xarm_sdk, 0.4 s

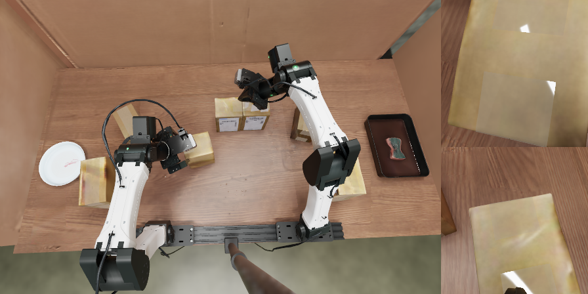R 441 -35 220, 13 69 -72, 98 -19 -1, 0. L 283 178 172, 34 -43 -84, -91 -37 -18, 93. Camera 34 43 908, 32 0 -95, -3 -100 -1
right.set_servo_cartesian([440.8, -35.4, 219.7, -179.4, -44.2, 78.7])
right.set_gripper_position(0)
left.set_servo_cartesian([282.6, 177.5, 172.2, -167.7, -31.0, -74.3])
left.set_gripper_position(846)

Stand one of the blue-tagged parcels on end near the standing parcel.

right.set_servo_cartesian([440.8, -35.4, 219.7, -179.4, -44.2, 78.8])
left.set_servo_cartesian([281.4, 176.8, 155.8, -168.4, -29.9, -73.4])
left.set_gripper_position(849)
